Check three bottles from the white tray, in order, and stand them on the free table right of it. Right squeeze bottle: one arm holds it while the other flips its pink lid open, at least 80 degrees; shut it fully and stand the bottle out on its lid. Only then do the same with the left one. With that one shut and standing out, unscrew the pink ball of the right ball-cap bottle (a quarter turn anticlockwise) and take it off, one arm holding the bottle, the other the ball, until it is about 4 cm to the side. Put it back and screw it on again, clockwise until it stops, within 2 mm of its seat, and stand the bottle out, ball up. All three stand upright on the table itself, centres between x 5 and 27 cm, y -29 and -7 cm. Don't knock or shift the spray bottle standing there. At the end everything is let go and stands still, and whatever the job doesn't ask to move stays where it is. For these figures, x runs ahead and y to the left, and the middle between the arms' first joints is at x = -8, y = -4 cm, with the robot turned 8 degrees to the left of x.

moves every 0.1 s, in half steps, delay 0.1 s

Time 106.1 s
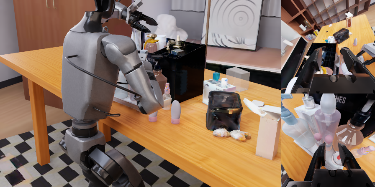C519 R502599576517548586598498481032e510590499 L512549594586535463450538422050e439559609

R483496501501494503500
R485496502
R483496501501496503500
R483496501501494504500
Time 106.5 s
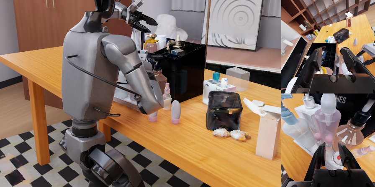C519 R502599576517548586598498481032e510590498 L512549594586535463450538422050e439559609

R483496501503494505500
R483496501503494505500
R485494502503494503500
R485496502
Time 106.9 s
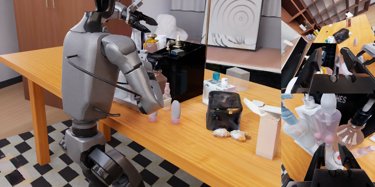C519 R502599576516548586598499482032e510590498 L512549594586535463450538422050e439559609

R485496502
R485496502
R483496501
R483496501
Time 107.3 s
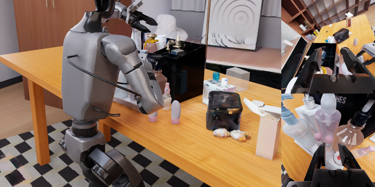C519 R502599576516548586598499482032e510590498 L512549594586535463450538422050e439559609

R484496505
R484498510
R486498510
R485496508
R485494508
R485494508
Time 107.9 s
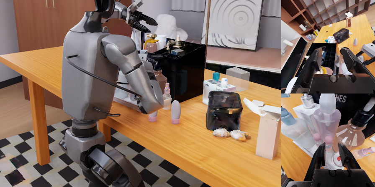C519 R502599577517548586598499482032e510590499 L512549594586535463450538422050e439559609

R484494505
R484494505
R482492503
R484494503
R482492503
R482492503
R482492503
R482494503501494503500
R482492503501494503500
R482494503501494503500
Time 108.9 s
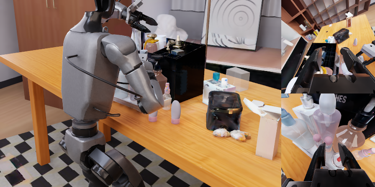C519 R503599577517548586598499482032e510590500 L512549594586535463450538422050e439559609

R482494503503494503500
R482494503503494503500
R475492505503496503500
R469490507
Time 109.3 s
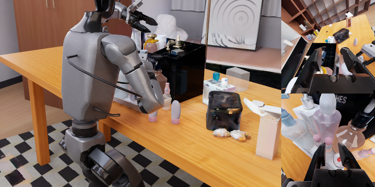C519 R502599578517548586598499482032e510590500 L512549594586535463450538422050e439559609

R470494508501494503500
R475496507501492503500
R482500511501492503500
R483502514501494503500
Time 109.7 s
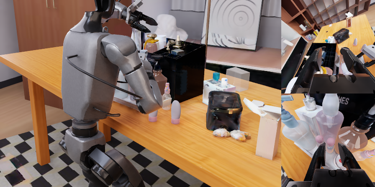C519 R501599579517548586598499481032e509591502 L512549594586535463450538422050e439559609

R485500514502494501500
R484498512504494501500
R486498512504494501500
R484498512503494503500
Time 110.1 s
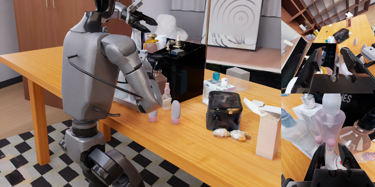C519 R501600580517549586598498481032e509591503 L512549594586535463450538422050e439559609

R484498512503494503500
R484496512503494503500e510494509
R484494510503494503500e510494507
R483494507503494503500
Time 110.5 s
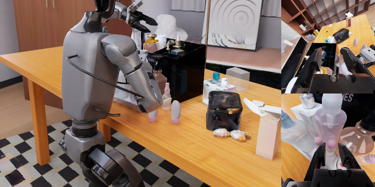C519 R502601582517548586598498482032e510591504 L512549594586535463450538422050e439559609

R480496502503494503500
R482494503503494503500
R482492503501496503480
R482492503501496503480
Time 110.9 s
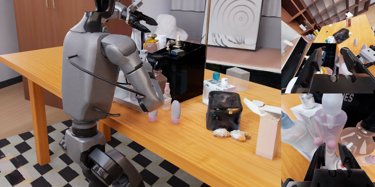C519 R501601582517548586598499482028e511590504 L512549594586535463450538422050e439559609

R482494503501494503489
R485494502503494503490
R484494503503494503490
R485492502503494503490
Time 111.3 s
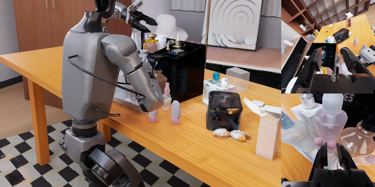C519 R501601582517549586598499481023e511590504 L512549594586535463450538422050e439559609

R485494502502494501490
R485494502502494501490
R485494502
R482492503503494503490
R482494503503494503490
R485494502
R485494502
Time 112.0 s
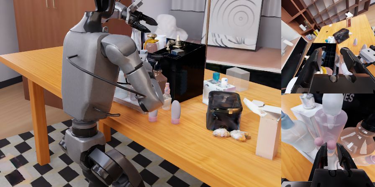C519 R501601582516548586598499482023e511590504 L512549594586535463450538422050e439559609

R485494502
R483494501
R483494501
R485494502
R482492503
R483494501
R483482501
R484470499
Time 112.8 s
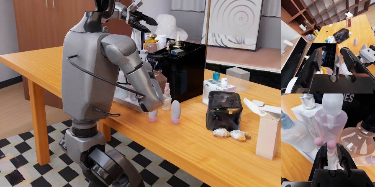C519 R501601582517548586598499482023e511590504 L512549594586535463450538422050e439559609

R483470501501494503490
R480468498503494503490
R479466493503494503490
R478460491504492501490
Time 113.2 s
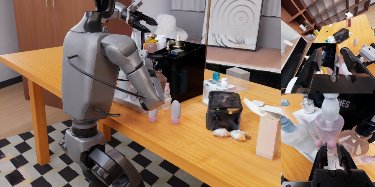C519 R502597582518549585598499481023e512590506 L512549594586535463450538422050e439559609

R478456491504492501490
R478458491503492503490
R476460490503492503490
R476462488503492503490
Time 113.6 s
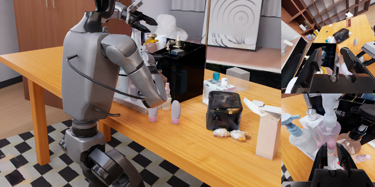C519 R501591580518548586598499480023e513588509 L512549594586535463450538422050e439559609

R476464488501492503490
R483464488501490503490
R488466486501490503490
R493468483503490503490
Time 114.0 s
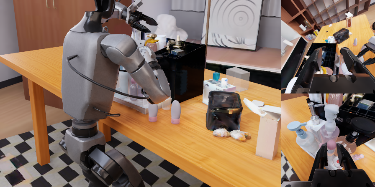C519 R501585578517548586598498482023e517585512 L512549594586535463450538422050e439559609

R493468483503488503490e543456482
R493466483504488501490e551440476
R493468483503488503490
R482470484502486507490
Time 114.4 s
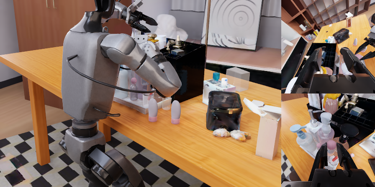C519 R504580575516546587599496484023e524577508 L512549594586535463450538422050e439559609

R488474486500490506490e541406463
R490480484502488507490
R493488483501486509490
R504484480503486505490
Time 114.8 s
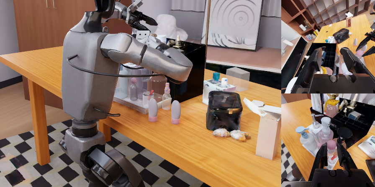C519 R505576573512546588599498488023e530562500 L512549594586535463450538422050e439559609

R506478481503484499490
R504478480504484501490
R503478482504484501490
R507476483506486502490
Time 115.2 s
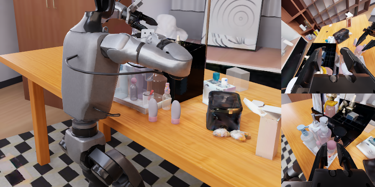C519 R508574569506547588600498494023e529556489 L512549594586535463450538422050e439559609

R512476487506488500490
R518476489506488500490 L500504492497500501500
R519474491506488500490 L502508486497502503500
R523470493507488498490 L503510478494502506500
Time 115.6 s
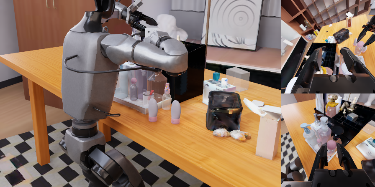C519 R510572565499546589600499502023e524550481 L512549594586535463450538422050e439560609

R524470491507488498490e473462473 L503512476494504506500
R526472491507488498490e476466476 L504514474494504506500
R526468491508490496490 L503514476496504507500
R525464493509488497490 L504514474495506509500
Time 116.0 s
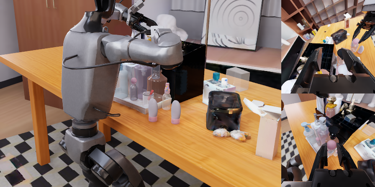C519 R514570563494546589600498508023e520544476 L513550590584536460448533421050e441560609

R525468493508490496490 L503512476495504509500
R528470498507490498490 L505514476493504508500
R529474503504490499490 L503514476493504508500
R532478506504492499490 L503514476494506506500
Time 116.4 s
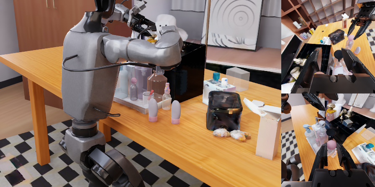C519 R518565562488543590599496515023e519544475 L514552587582539457445529421050e443560609

R532480506504492501490 L503514476496504507500
R530482505504492501490 L504514474496504507500
R529480507502490501490 L504514474495504509500
R532484506501492503490 L504514474493506508500
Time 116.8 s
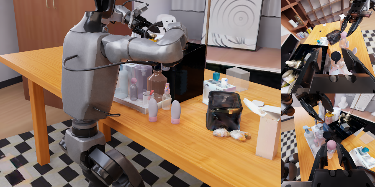C519 R523561563483541590598494521023e520543476 L514554583579540454443524422050e445561609

R528488505501492504490 L503512478495504509500
R519498500 L504514474493504508500
R511500499 L505516470493504508500
L506520466493506508500
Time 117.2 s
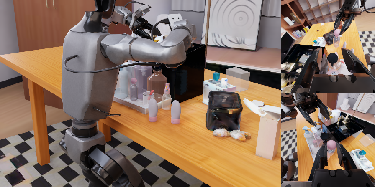C519 R527559564479540589597495525023e522544479 L515556579577542451440519422050e448561608

R502496501 L506518468495506509500
R499494502 L507516471495506509500
R499494502 L506516473495504509500
R499494502 L505514478496504507500
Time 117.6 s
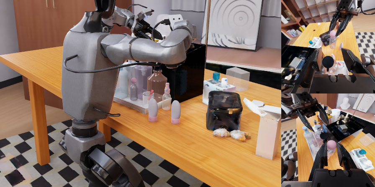C519 R527560564479541589597495525023e522544479 L516558574573543448437513423050e452563607

R499494502 L505512483498502506500
R499494502 L509510484e504494501
R499494502 L511510485e502494501
R499494502 L511510485
